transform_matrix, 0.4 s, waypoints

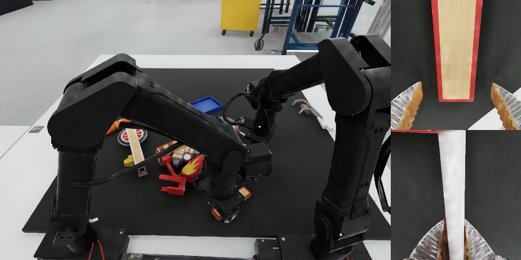R 326 -186 36, 7 0 -100, 81 -59 6, 13. L 98 -47 32, 0 0 -100, -77 -64 0, 60. Camera -195 -3 566, 75 4 -66, 4 -100 -1
right matrix: 0.586 0.807 0.072 0.326 0.809 -0.587 0.002 -0.186 0.043 0.057 -0.997 0.036; gripper: 0.013
left matrix: 0.636 -0.772 0.002 0.098 -0.772 -0.636 -0.003 -0.047 0.003 0.000 -1.000 0.032; gripper: 0.060

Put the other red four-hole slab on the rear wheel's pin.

right matrix: 0.586 0.807 0.074 0.326 0.809 -0.587 0.003 -0.186 0.046 0.058 -0.997 0.037; gripper: 0.000
left matrix: 0.636 -0.772 0.005 0.097 -0.772 -0.636 -0.012 -0.045 0.012 0.004 -1.000 0.017
